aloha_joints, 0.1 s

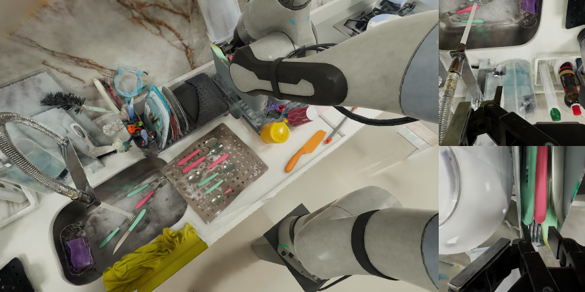R joints -5 -16 -7 -140 -9 161 -3, 575 -423 549, 59 -15 -79, 8 99 -13, 27. L joints 5 -63 5 -159 2 125 9, 346 352 594, 48 2 -88, 2 100 3, 87. Camera 131 -47 1014, 36 -26 -90, -58 -81 0
[0.080, -1.104, 0.095, -2.770, 0.034, 2.176, 0.157, 0.99, -0.094, -0.287, -0.117, -2.438, -0.162, 2.815, -0.053, 0.31]

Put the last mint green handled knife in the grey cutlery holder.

[0.080, -1.104, 0.095, -2.770, 0.034, 2.176, 0.157, 1.00, -0.087, -0.369, -0.098, -2.426, -0.148, 2.694, -0.027, 0.31]
